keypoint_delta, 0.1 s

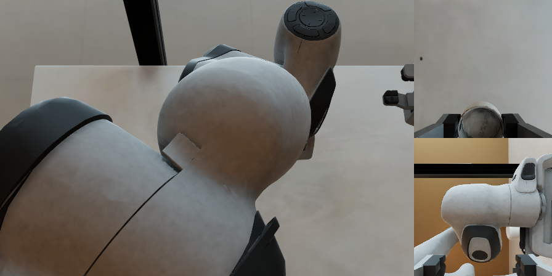R 260 629 312, -100 1 0, 1 100 0, 62. L 153 838 360, 8 100 -3, 0 3 100, 37. Camera 915, 0 94 35, 100 0 0

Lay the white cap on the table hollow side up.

R500499501500505500500496500 L513523500486499468486502542
